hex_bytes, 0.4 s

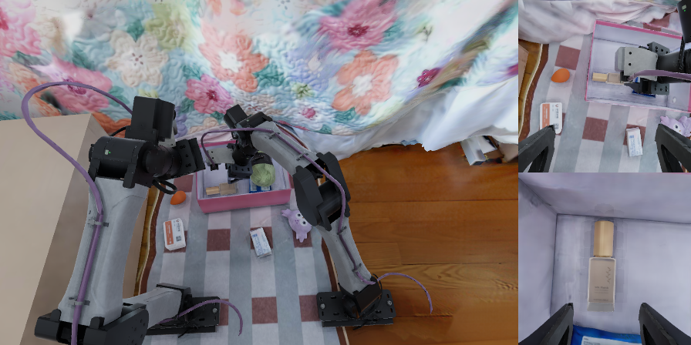R -110 786 458, -44 89 -8, -18 0 98, 47. L -190 553 352, 2 86 51, 96 -16 24, 73. Camera 890, -2 86 51, 100 2 0

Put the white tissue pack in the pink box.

7346E662F82D7FD7A4782800800800800800800315
